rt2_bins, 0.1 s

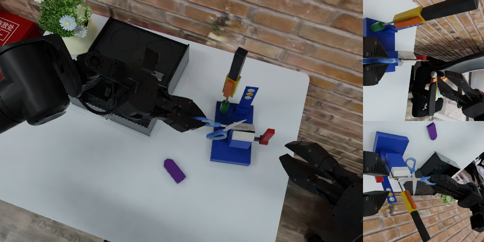R 409 -122 193, 44 81 -39, 61 5 79, 27. L 417 76 165, 20 -80 -57, -97 -24 0, 9. Camera 174 15 771, 35 14 -93, 38 -93 0

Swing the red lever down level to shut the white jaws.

0 130 124 126 151 157 109 191 128 128 128 128 128 128 255
